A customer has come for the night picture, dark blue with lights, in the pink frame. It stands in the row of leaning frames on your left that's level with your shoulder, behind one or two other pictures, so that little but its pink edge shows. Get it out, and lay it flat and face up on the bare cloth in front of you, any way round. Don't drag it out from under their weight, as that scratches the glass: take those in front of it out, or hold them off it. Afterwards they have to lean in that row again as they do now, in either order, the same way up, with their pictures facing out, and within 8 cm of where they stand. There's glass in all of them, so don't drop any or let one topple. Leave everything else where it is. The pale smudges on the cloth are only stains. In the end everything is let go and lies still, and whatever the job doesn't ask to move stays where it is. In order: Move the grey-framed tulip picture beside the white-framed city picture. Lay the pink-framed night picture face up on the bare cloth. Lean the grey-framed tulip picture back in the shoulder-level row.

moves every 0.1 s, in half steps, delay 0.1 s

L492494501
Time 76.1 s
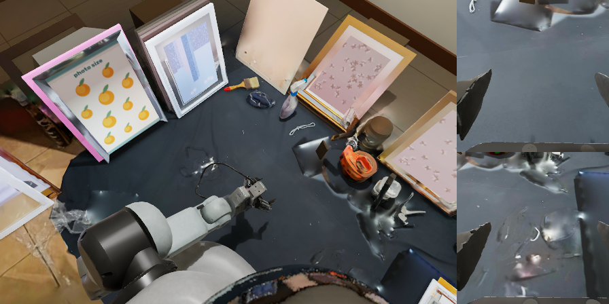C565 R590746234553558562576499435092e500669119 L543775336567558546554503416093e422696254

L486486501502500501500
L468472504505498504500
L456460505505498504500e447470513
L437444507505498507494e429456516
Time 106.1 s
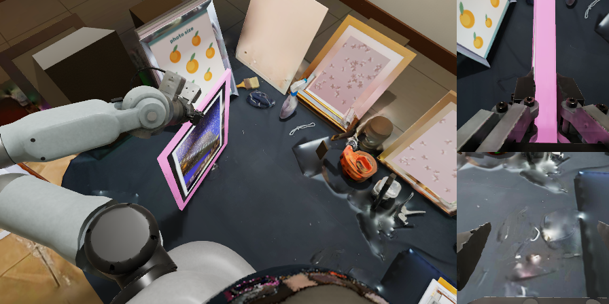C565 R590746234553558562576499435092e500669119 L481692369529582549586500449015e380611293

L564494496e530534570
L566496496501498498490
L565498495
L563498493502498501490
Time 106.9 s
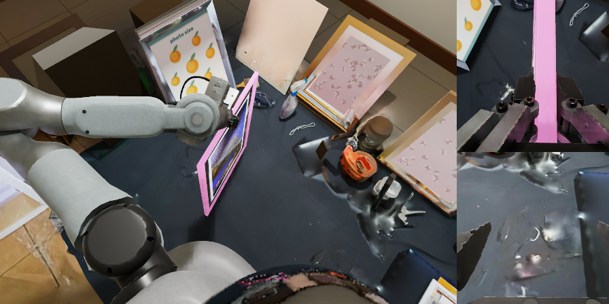C565 R590746234553558562576499435092e500669119 L506693366526583549589500454015e397617321

L562494489
L563494488503498500490
L561492486
L561490486503500500490
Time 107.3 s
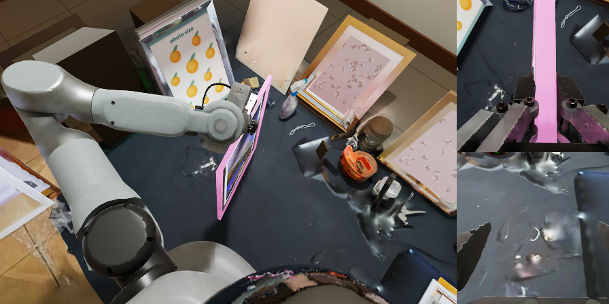C565 R590746234553558562576499435092e500669119 L518693362524583550590500457015e410619333

L560490485504498498490
L561492484e579486543
L559492480503498500490e581478540
L557492480
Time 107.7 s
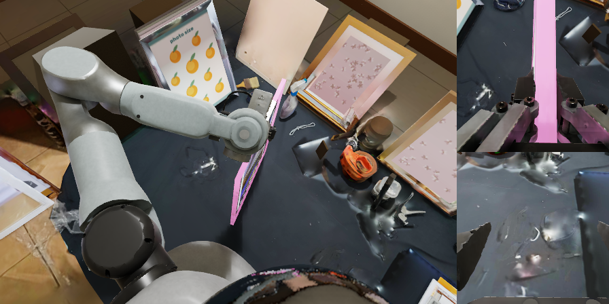C565 R590746234553558562576499435092e500669119 L529693357524583551591499459015e425619341

L552494479504498501490
L553494477
L555496473e583470520
L553494472504500498490e586460516
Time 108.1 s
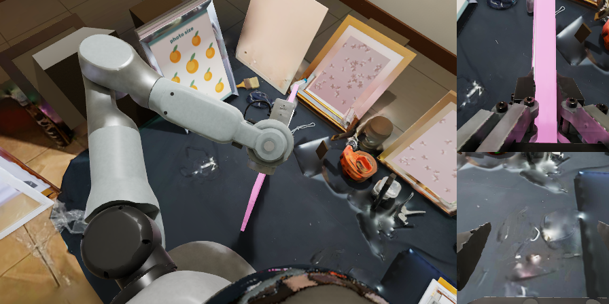C565 R590746234553558562576499435092e500669119 L539693351522583551592500461015e441617347

L550492472506498500490
L550492472
L550494469e585460502
L550494466503500500490e586450494
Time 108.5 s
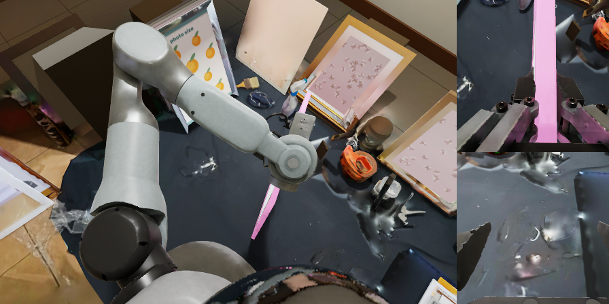C565 R590746234553558562576499435092e500669119 L549693342521583552593500463015e458611349

L549490470
L546492471506498500490
L529494485e550460487
L527494484e545452483
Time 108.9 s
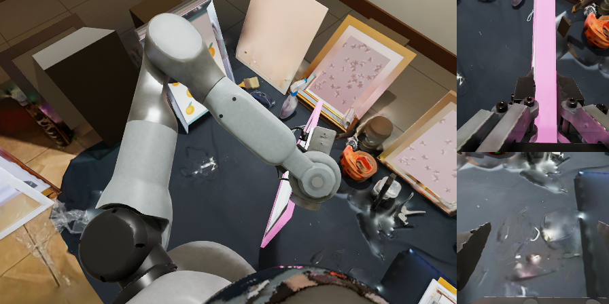C565 R590746234553558562576499435092e500669119 L557693334520583552594500465015e474605348

L526490488
L530492486
L520494496
L517494496503500500490e524474487
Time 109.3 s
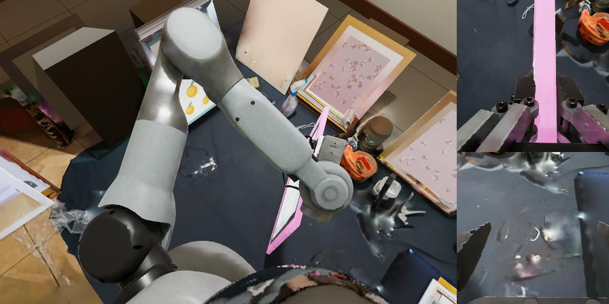C565 R590746234553558562576499435092e500669119 L561693330520583553594500465015e483600345

L516496493e529470485
L518492497
L517492501
L516492500504500498490
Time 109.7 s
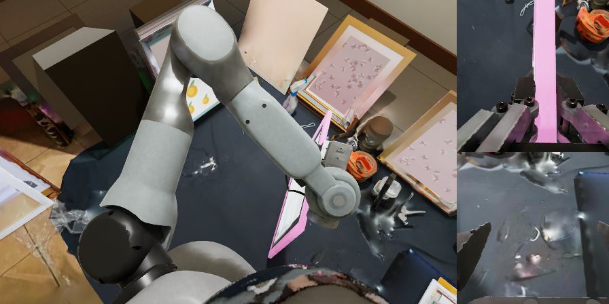C565 R590746234553558562576499435092e500669119 L563693327519583552594501465015e487597343

L512492502
L513494500
L514494499
L513494500
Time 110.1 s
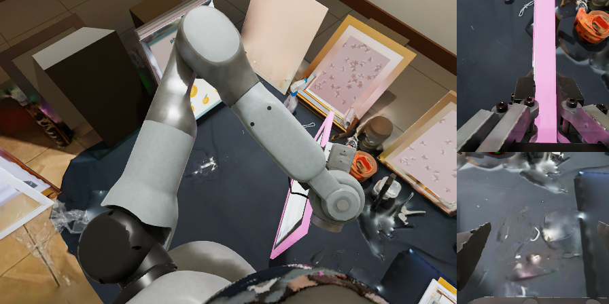C565 R590746234553558562576499435092e500669119 L565693325519583553594501466015e489597343

L509496505
L506496508
L505496507e503488497
L504496508
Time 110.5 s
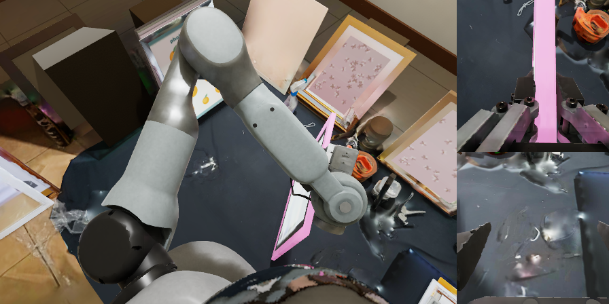C565 R590746234553558562576499435092e500669119 L565693325519583553594500466015e491597342

L505494510
L505494507
L502496504
hold
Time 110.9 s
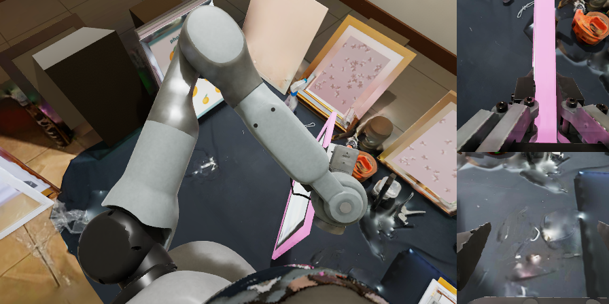C565 R590746234553558562576499435092e500669119 L566692325519582554594500465015e491596342

hold
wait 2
L500508500
L500514500
L500522500500498500506
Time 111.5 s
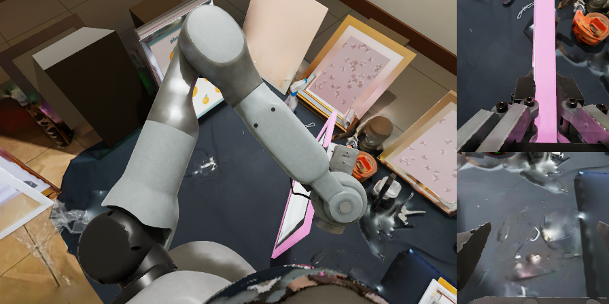C565 R590746234553558562576499435092e500669119 L566693326520582554594500465015e491596342

L498526499
L492526501498500499514
L483522504498500496500
L465524507497500495500
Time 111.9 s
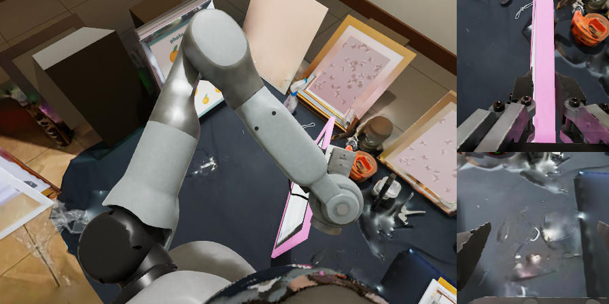C565 R590746234553558562576499435092e500669119 L567695327522581554594498465021e490597342

L448530506494500495493
L433528508492500494490
L426524510492500491492
L419524512491500489500
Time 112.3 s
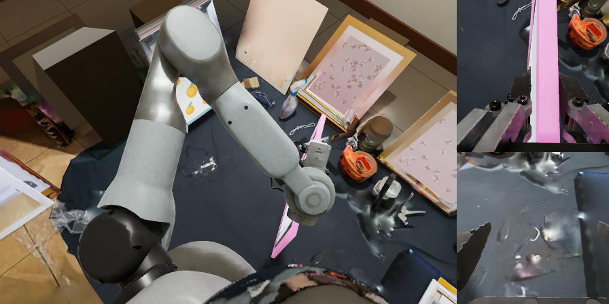C565 R590746234553558562576499435092e500669119 L559697330529580552593489465019e477600346

L419524512492500488500
L416528513492500488500
L416530510489500488500
L416532510489500488494e335552472
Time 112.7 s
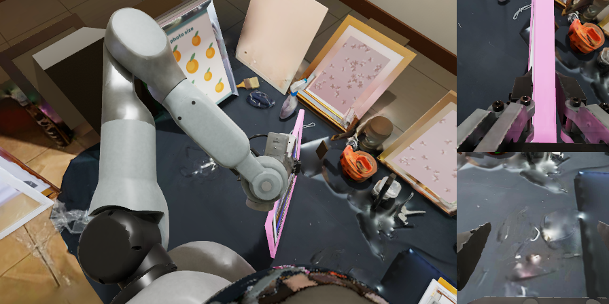C565 R590746234553558562576499435092e500669119 L546700336538578549591477466018e451604347

L416532510490500487494e327558453
L417538508489500485491
L420540508489500485493
L422542505489500485492
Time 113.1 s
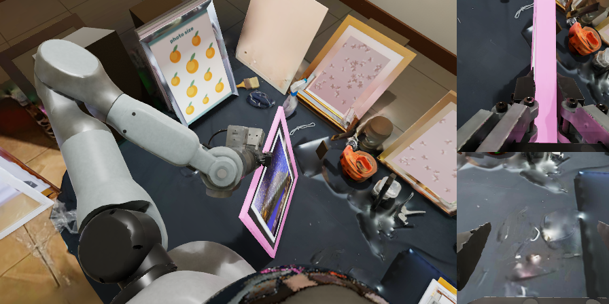C565 R590746234553558562576499435092e500669119 L531704341548575546587464467015e417614336

L422544505489500485492
L424546506489498485490
L424548509489498485490
L426554510489500488490
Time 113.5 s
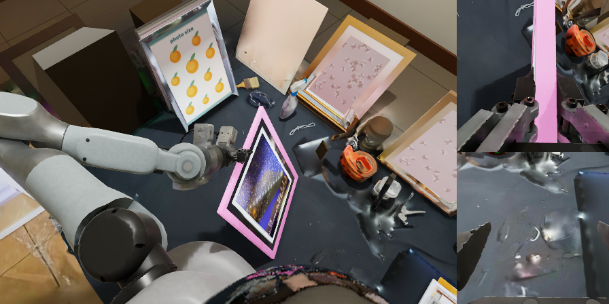C565 R590746234553558562576499435092e500669119 L517710345558570542582452468015e391622313

L424558512491498489490
L422562512491498492490e466506426
L419566512492500494490e472506437
L417574514492498494490
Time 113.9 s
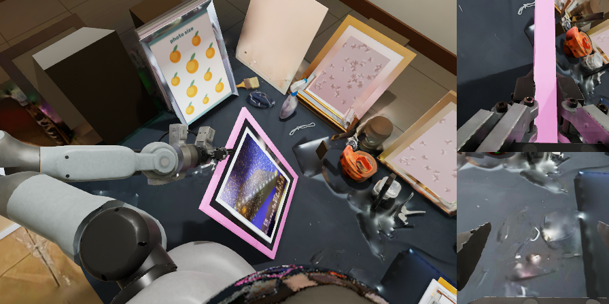C565 R590746234553558562576499435092e500669119 L504718350565565539576442470015e381623296

L413582516491498495490
L410590516490498497505
L410594516491498498500
L413600513493498499505
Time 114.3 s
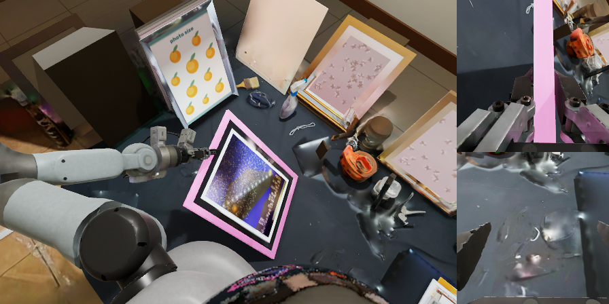C565 R590746234553558562576499435092e500669119 L491731355570561537571436471018e380625292

L417600514494498500500e506534508
L422604512495498503506e508544506
L424604512496498505500
L428606510496498505505
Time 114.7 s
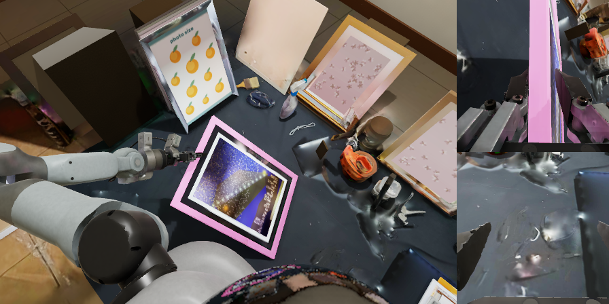C565 R590746234553558562576499435092e500669119 L477748359572560536569433473025e382632294

L434608510496500505490
L437610507496500505494
L440612506497498503492e524590478
L445614506497498503493e530596473
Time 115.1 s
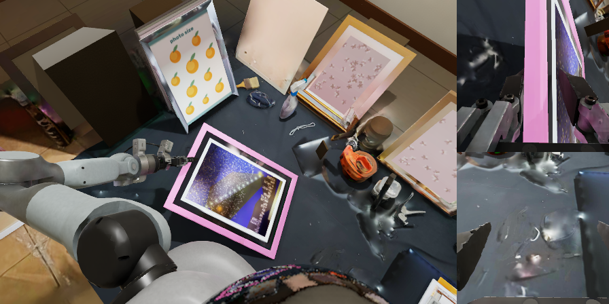C565 R590746234553558562576499435092e500669119 L467767363572560536569433472031e386646295

L448614506496498505491
L456606505499498504491
L461602503499498504490
L467592501499498504490
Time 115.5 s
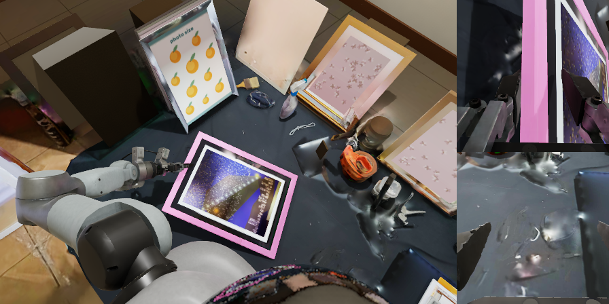C565 R590746234553558562576499435092e500669119 L460788365572560535569433473036e394665292

L472582499497498503489
L477564499499498502490
L479554498
L479534498499498504514
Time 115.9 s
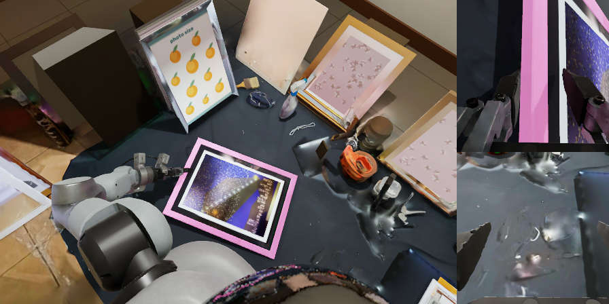C565 R590746234553558562576499435092e500669119 L458802366571560536570433473038e406678292

L477520499
L482506500
L479504500500500500493
L467500496499500502490
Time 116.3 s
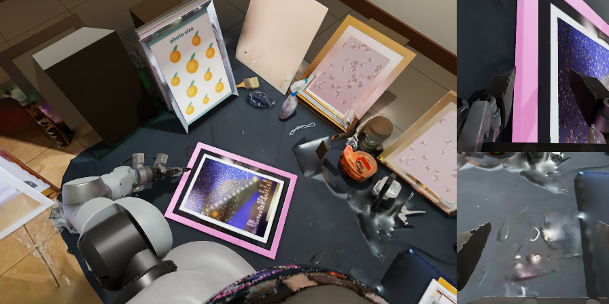C565 R590746234553558562576499435092e500669119 L454804368570561536571434473049e409680294

L464492499497500500492
L466454500
L463424500
L482422493
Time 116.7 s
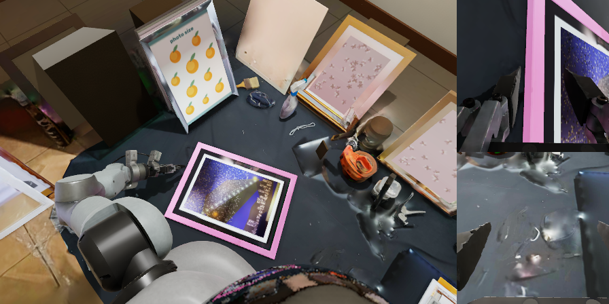C565 R590746234553558562576499435092e500669119 L447798370570561537571435474040e405676294

L500440487
L501472483e473472485
L499494486e489494485
L499504486
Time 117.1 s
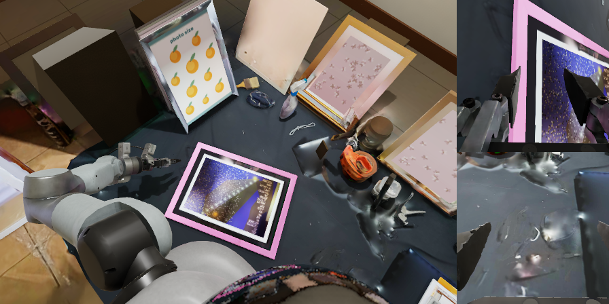C565 R590746234553558562576499435092e500669119 L446787371570561536571434473040e395666293

L496506486
L496506486
L496506486
L498504490
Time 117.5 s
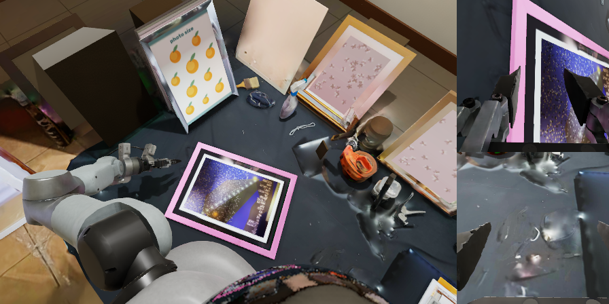C565 R590746234553558562576499435092e500669119 L446787370570561536571434474040e395666292

L498504493
L498502496
hold
hold
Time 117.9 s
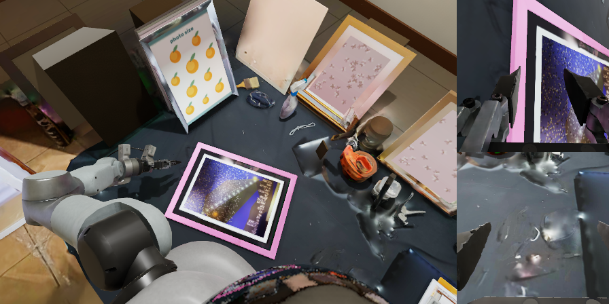C565 R590746234553558562576499435092e500669119 L446788369570561536571434474040e395666292

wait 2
L497490503502500501500
L496480505503502503500
L497456513508504506500
L497438519509504508500
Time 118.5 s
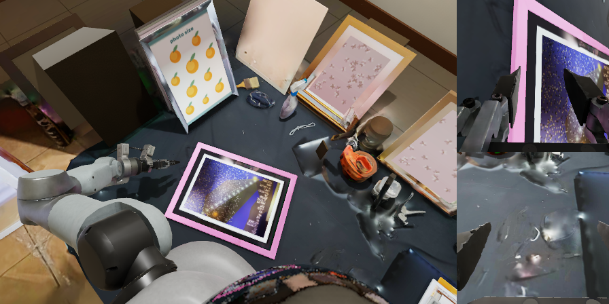C565 R590746234553558562576499435092e500669119 L445785369569562536572436473040e392662292

L502414523512508510500
L504400527514508514500
L511392533514510514500
L518390534515512513500e479398516
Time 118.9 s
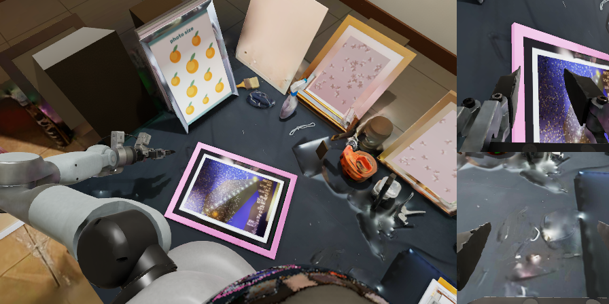C565 R590746234553558562576499435092e500669119 L442768375564566539577446465040e385644295

L519392540517510514504e483412504
L521392547515508516500
L527392555515510516505
L530396557517512514500
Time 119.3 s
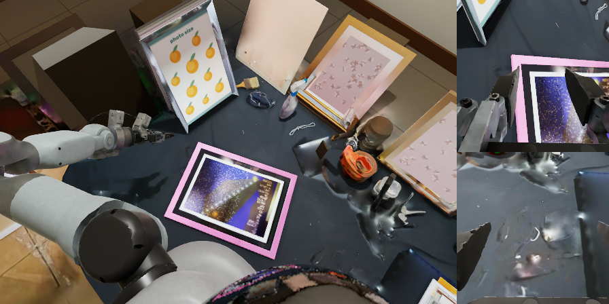C565 R590746234553558562576499435092e500669119 L444747384558569543580460456043e382626296

L528402563517510514500
L527404567517508517500e493490486
L529408574518508516500e498498496
L532408580520508514500
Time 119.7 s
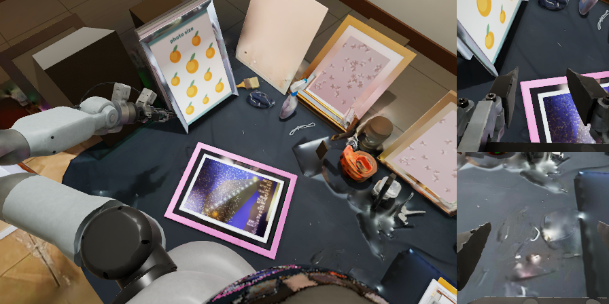C565 R590746234553558562576499435092e500669119 L448728397552571547581476446045e381620295

L530416586518510516505
L530420588517510517505
L521428596519508518506
L517432601519508518500
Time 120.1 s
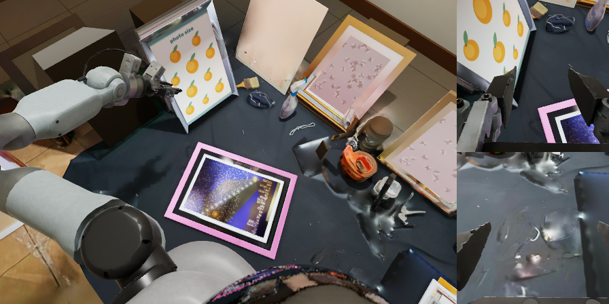C565 R590746234553558562576499435092e500669119 L454712414547571552579493439049e383619301

L510442603517508517500
L506444607517508517500
L498452611517506517500
L494456615517506517500
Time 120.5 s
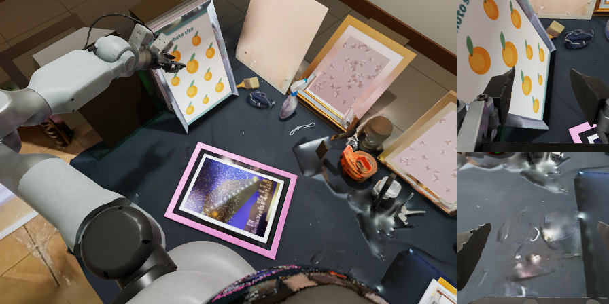C565 R590746234553558562576499435092e500669119 L457701434542570558574510434052e390619312

L484464618519506518505
L480468619520506517505
L470480613515506516505
L462486610515504516500
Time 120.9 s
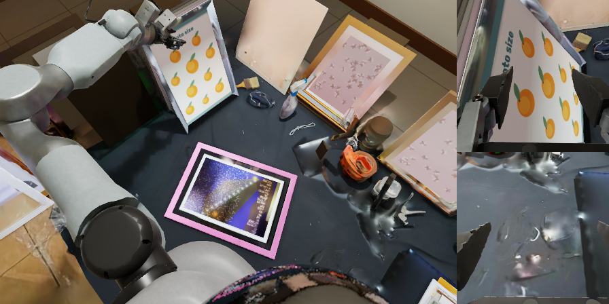C565 R590746234553558562576499435092e500669119 L456694457538567564567527431056e402618326

L458490593514502514500
L461494577511502512500
L470496554506500508500
L475496536505498507500
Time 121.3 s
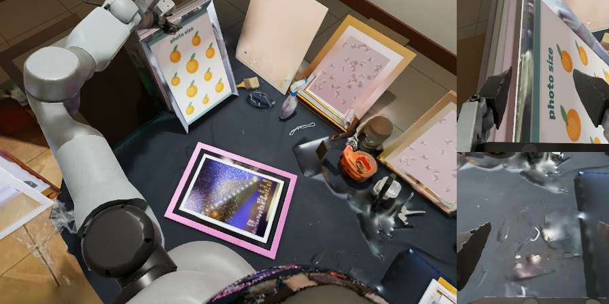C565 R590746234553558562576499435092e500669119 L452693474534565568562538432057e414619336

L486498517
L495500506
hold
hold
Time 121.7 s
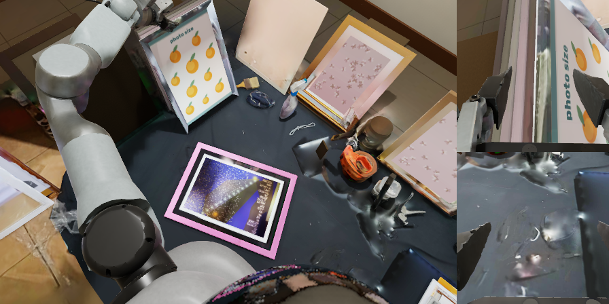C565 R590746234553558562576499435092e500669119 L449693477532565569562541433057e418619338

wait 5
L500510503
L499520504
L495538506500502500500
L492550509
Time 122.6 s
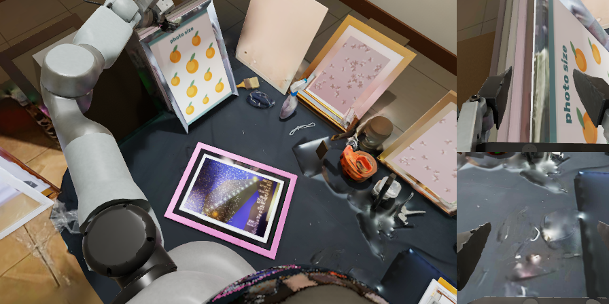C565 R590746234553558562576499435092e500669119 L450695478534564569561541432057e420620339

L490548505
L494536498499500502500
L508510488496500499492
L520492480494500495492e484474494
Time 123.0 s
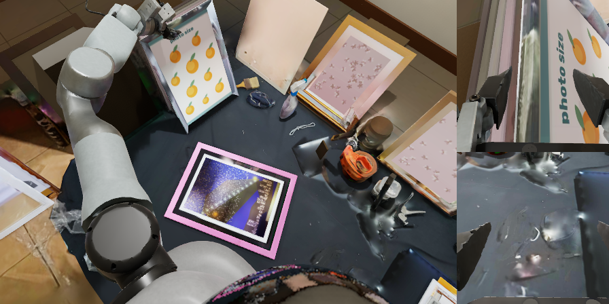C565 R590746234553558562576499435092e500669119 L450704478534565568561540431057e424623341

L543476468491500489487e472466487
L556478456486502488491
L577480447485502484489
L589484442483504483493
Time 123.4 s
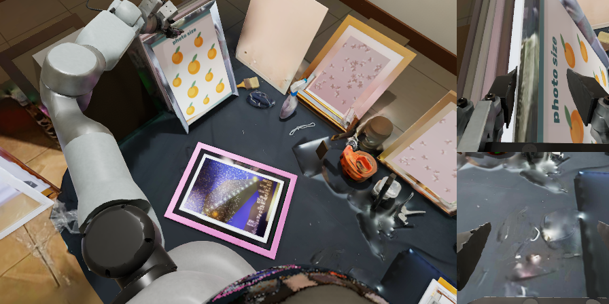C565 R590746234553558562576499435092e500669119 L455699472537567564565531430045e419619339

L597490441480506483490
L590490443482504484493
L578488448485502484491
L574492450486500486494
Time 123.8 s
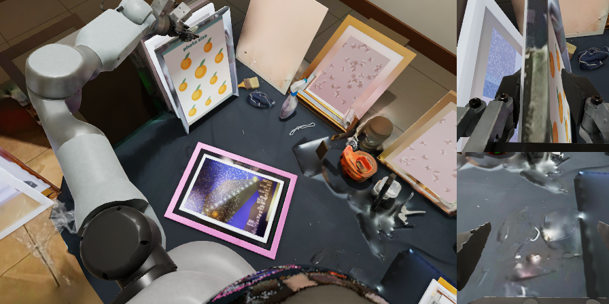C565 R590746234553558562576499435092e500669119 L472698461545570555566515426035e415617336

L565496458488500487494
L559496461489502488500
L536498473491502492500
L523498483494500495500
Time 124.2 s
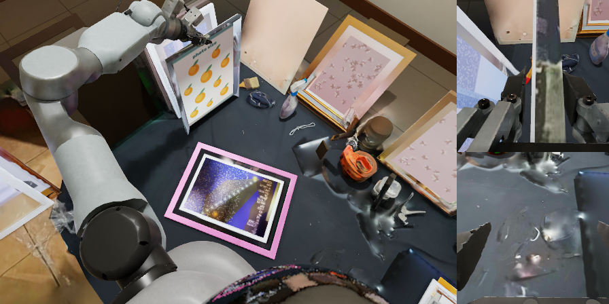C565 R590746234553558562576499435092e500669119 L483697453552571548566502425029e413617335

L511496493500500497472
L507496498501500498472
L499496502500500500479
L499496502500500500479
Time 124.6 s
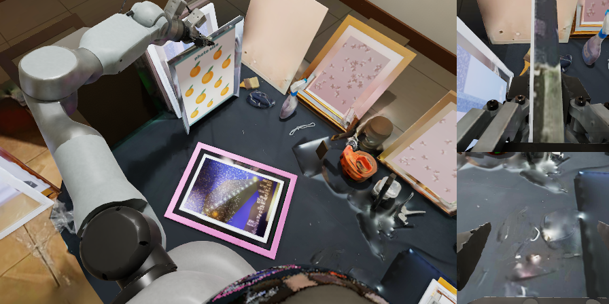C565 R590746234553558562576499435092e500669119 L486698451553571547566500425022e413617335

L499496502500498500479
L500492503
L500490503
L500486503
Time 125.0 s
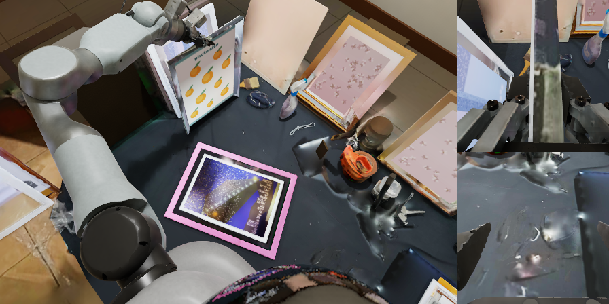C565 R590746234553558562576499435092e500669119 L486698451552571547567500425022e413617335

L500482503
L502480504
L505478507
L508470506
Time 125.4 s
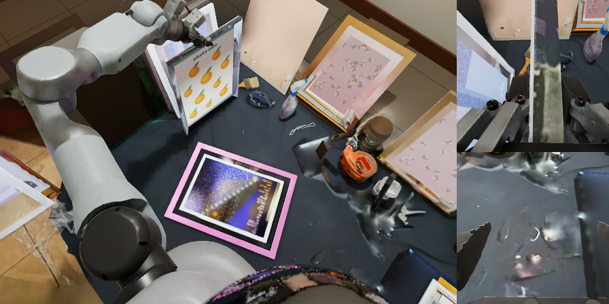C565 R590746234553558562576499435092e500669119 L484698450551573546567500426022e413617335

L509462508
L513458509504500495490
L518456510505502494490
L518462510505502494490
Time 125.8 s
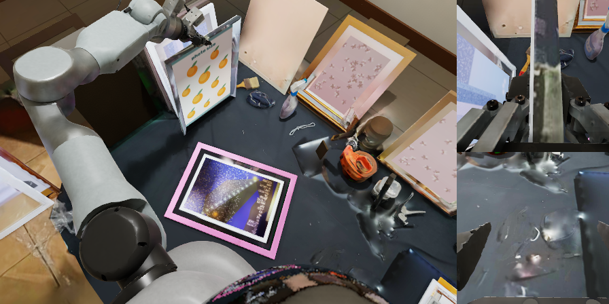C565 R590746234553558562576499435092e500669119 L483696450550573546567501426022e412617334

L513470509504500493490
L511474509502500494490
L513476509504500495490
L513476509504500495490
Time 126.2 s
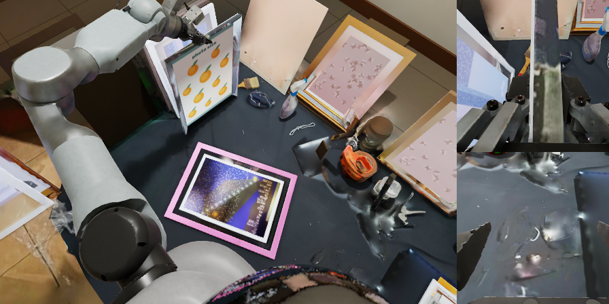C565 R590746234553558562576499435092e500669119 L484695450551573546567500426022e412617334

L513474509504500495490
L512478508504502495490
L509486505
L503496503
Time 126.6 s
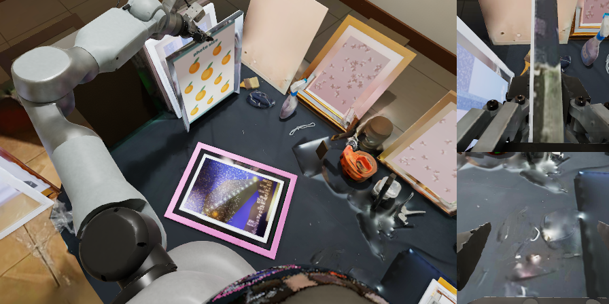C565 R590746234553558562576499435092e500669119 L485692451552571547566500425022e412617334

hold
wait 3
L494498498
L488498492
L473500482
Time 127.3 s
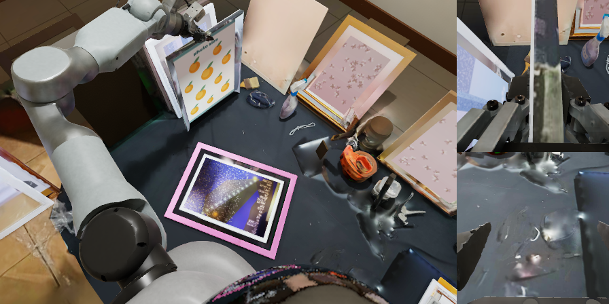C565 R590746234553558562576499435092e500669119 L485692451552571547566500425022e411617333

L464502475
L449502464
L441500458
L438500453
